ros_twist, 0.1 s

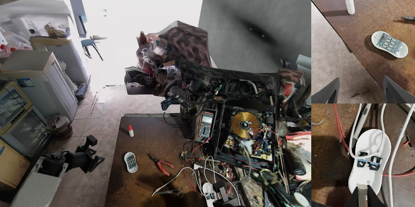R 322 -195 58, 47 16 -87, 32 -95 0, 11. L 496 331 148, 52 -42 -75, -62 -78 1, 59. Base. Camera 156 62 827, 71 0 -70, 0 -100 0

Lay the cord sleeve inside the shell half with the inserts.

right_twist: {linear: {x: 0.017, y: -0.007, z: 0.002}, angular: {x: -0.03, y: -0.08, z: 0.01}}
right_gripper: {position: 0.000}
left_twist: {linear: {x: 0.000, y: 0.000, z: 0.000}, angular: {x: 0.00, y: 0.00, z: 0.00}}
left_gripper: {position: 0.060}
cmd_vel: {linear: {x: 0.000, y: 0.000}, angular: {z: 0.00}}
